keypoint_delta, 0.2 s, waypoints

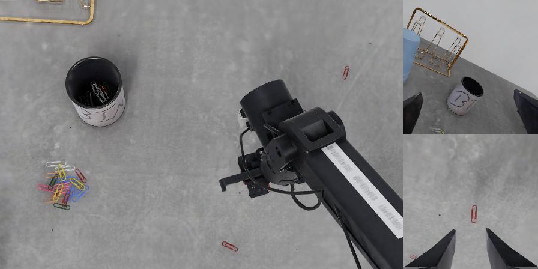R 158 805 157, 2 100 2, 96 -2 29, 29. L -257 647 66, 25 10 96, 81 -56 -15, 88. Camera 868, 6 96 27, 100 -6 0

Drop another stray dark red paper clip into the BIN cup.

R505554501493499494503501494 L500500500
